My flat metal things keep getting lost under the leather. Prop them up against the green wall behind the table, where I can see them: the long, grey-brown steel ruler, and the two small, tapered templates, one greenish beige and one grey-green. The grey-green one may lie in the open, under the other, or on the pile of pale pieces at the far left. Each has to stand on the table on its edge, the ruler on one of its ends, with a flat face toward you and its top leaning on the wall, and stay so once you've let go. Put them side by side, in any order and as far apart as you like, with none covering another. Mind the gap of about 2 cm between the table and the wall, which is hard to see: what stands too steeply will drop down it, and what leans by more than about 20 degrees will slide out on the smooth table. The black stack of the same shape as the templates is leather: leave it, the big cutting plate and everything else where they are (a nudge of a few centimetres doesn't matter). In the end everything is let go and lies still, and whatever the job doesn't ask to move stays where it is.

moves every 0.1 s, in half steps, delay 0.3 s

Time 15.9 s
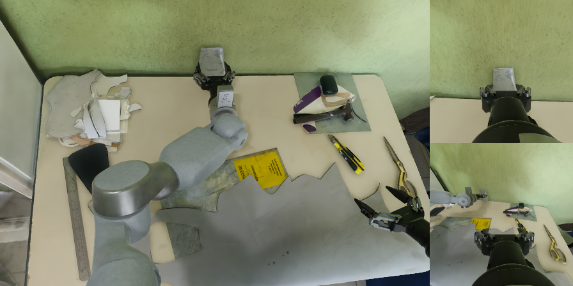C564 R632667307470559575593502536102e635629161 L531696417493526596599491509083e481636284

L498506501
L498506501
L497508499
L500500500
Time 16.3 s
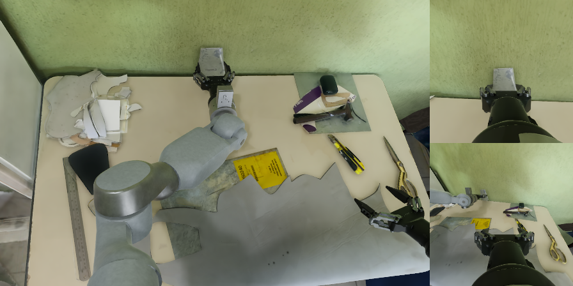C564 R632667307470559575593502536102e635629161 L530696417493526596599491509083e482636284

hold
hold
hold
hold
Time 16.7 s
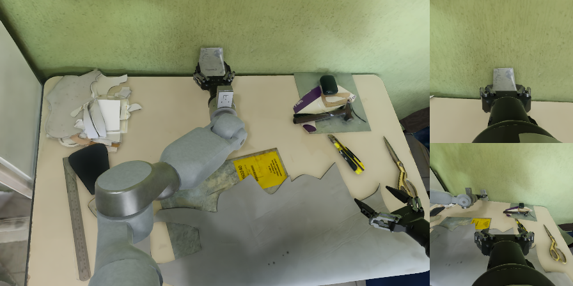C564 R632667307470559575593502536102e635629161 L531696418493525597599491509083e482636284

L498502501500500500516
L498500501500500500516
L498500501500500500514
L498500501500500500505
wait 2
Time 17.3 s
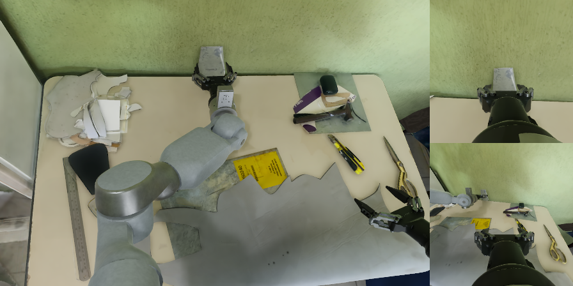C564 R632667307470559575593502536102e635629161 L531696417493526596599491509096e482636284

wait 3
L501496479
L504490458
L502488423494506501500
L503484396487510504500
L479482388473520509500
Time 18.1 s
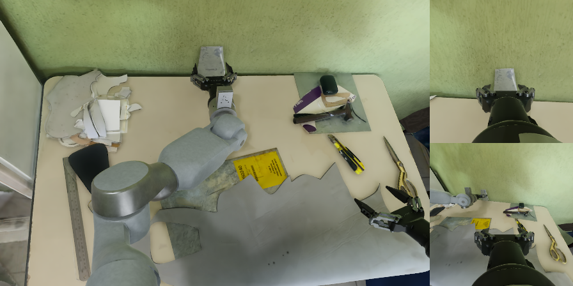C564 R632667307470559575593502536102e635629161 L529695415492525596599491510098e478636283

L473482386461530510500e363464447
L452474392460528513500e370454443
L460474391461528510500
L462476390461530512500
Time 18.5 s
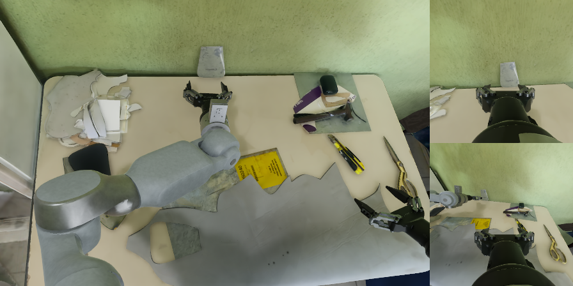C564 R632667307470559575593502536102e635629161 L523695395499541591600499502098e458632276

L451474395461528515500
L451482395461528515500
L445488396462528514500
L441500393462526514500
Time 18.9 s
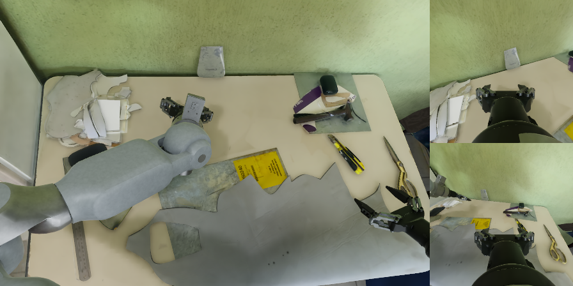C564 R632667307470559575593502536102e635629161 L511693372509568573598507481098e434619266

L439508394464524513500
L438516397467522514500
L428522395468522516500
L430524394466522517500e513350527
